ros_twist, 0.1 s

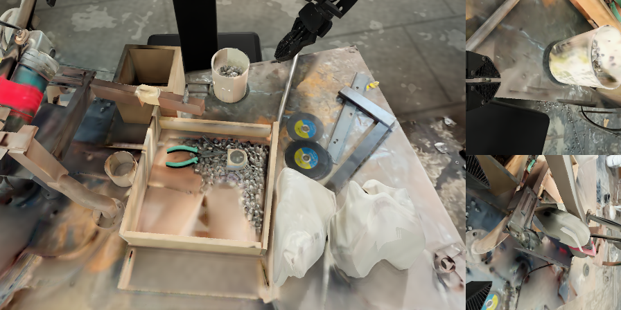R 274 -329 243, 79 23 -56, 28 -96 2, 108. L 187 262 39, 22 -61 -76, -94 -34 0, 7. Camera 861 120 747, -45 1 -89, 1 100 0

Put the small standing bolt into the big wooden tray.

right_twist: {linear: {x: 0.000, y: 0.000, z: 0.000}, angular: {x: 0.00, y: 0.00, z: 0.00}}
right_gripper: {position: 0.108}
left_twist: {linear: {x: 0.000, y: 0.001, z: 0.109}, angular: {x: 0.00, y: 0.00, z: 0.00}}
left_gripper: {position: 0.000}
